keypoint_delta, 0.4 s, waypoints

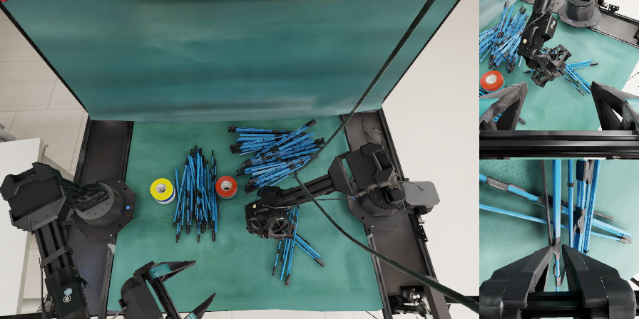R 136 951 175, 48 86 -14, 83 -50 -23, 5. L -78 615 25, 74 43 51, 58 -1 -82, 70. Camera 980, 0 90 43, 100 0 0

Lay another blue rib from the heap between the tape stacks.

R501461500505497499496502502 L500500500503500496498500503
